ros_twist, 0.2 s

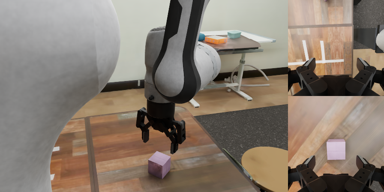R 365 -42 99, 1 1 -100, -76 -65 -1, 85. L 323 244 445, -4 2 -100, -100 4 4, 85. Camera -203 153 528, 88 -23 -42, -25 -97 0

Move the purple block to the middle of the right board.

right_twist: {linear: {x: 0.001, y: 0.001, z: 0.002}, angular: {x: 0.02, y: 0.02, z: 0.03}}
right_gripper: {position: 0.085}
left_twist: {linear: {x: 0.000, y: 0.000, z: 0.000}, angular: {x: 0.00, y: 0.00, z: 0.00}}
left_gripper: {position: 0.085}
